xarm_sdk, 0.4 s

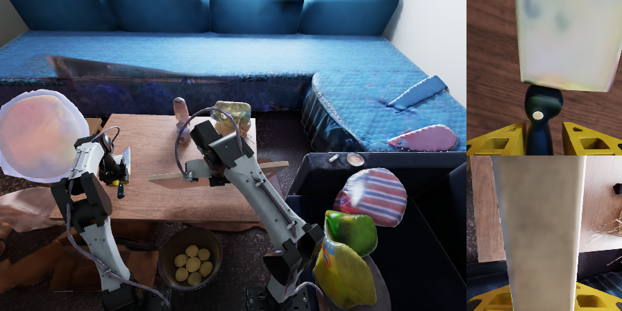R 326 -38 278, 41 6 -91, 90 11 42, 15. L 422 389 60, -2 -1 -100, 27 -96 0, 23. Camera -47 -65 830, 63 -3 -78, -2 -100 2
right.set_servo_cartesian([325.6, -38.5, 277.8, 155.3, -0.6, 97.0])
right.set_gripper_position(140)
left.set_servo_cartesian([422.1, 389.0, 60.3, 179.8, 1.3, 15.9])
left.set_gripper_position(206)

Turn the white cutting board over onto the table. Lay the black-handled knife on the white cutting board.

right.set_servo_cartesian([353.5, 2.6, 246.9, 142.9, 0.9, 88.5])
right.set_gripper_position(0)
left.set_servo_cartesian([422.1, 389.1, 60.3, 179.8, 1.3, 15.9])
left.set_gripper_position(0)
